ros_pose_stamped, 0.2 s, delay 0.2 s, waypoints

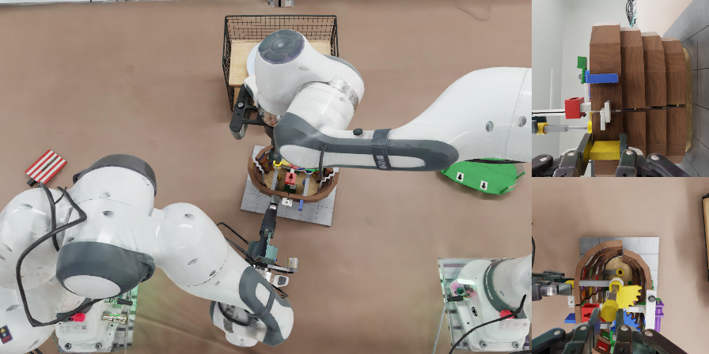R 307 12 255, -1 -2 -100, 98 -20 -1, 18. L 213 32 120, 97 -26 5, 6 2 -100, 28. Camera -41 28 1065, 32 2 -95, -1 -100 -3
right_pose: {position: {x: 0.3075, y: 0.0122, z: 0.2548}, orientation: {x: 0.775, y: 0.631, z: -0.009, w: 0.003}}
right_gripper: {position: 0.0175}
left_pose: {position: {x: 0.2134, y: 0.0315, z: 0.1200}, orientation: {x: -0.412, y: 0.553, z: -0.567, w: 0.450}}
left_gripper: {position: 0.0281}

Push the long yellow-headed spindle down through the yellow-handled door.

right_pose: {position: {x: 0.3089, y: 0.0101, z: 0.2392}, orientation: {x: 0.775, y: 0.632, z: -0.006, w: 0.010}}
right_gripper: {position: 0.0004}
left_pose: {position: {x: 0.2130, y: 0.0313, z: 0.1203}, orientation: {x: -0.412, y: 0.552, z: -0.568, w: 0.450}}
left_gripper: {position: 0.0004}
